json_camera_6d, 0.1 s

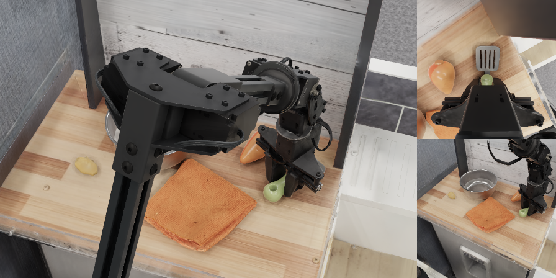R 92 49 836, 0 65 76, 66 57 -49, 18. Camera 684, 0 -65 -76
{"arm": {"position": [0.092, 0.049, 0.836], "rotation": [0.753, -0.500, 0.428, 0.659, 0.568, -0.494], "gripper": 0.018}}

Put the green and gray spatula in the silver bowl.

{"arm": {"position": [0.084, 0.026, 0.815], "rotation": [0.745, -0.501, 0.441, 0.667, 0.563, -0.488], "gripper": 0.005}}
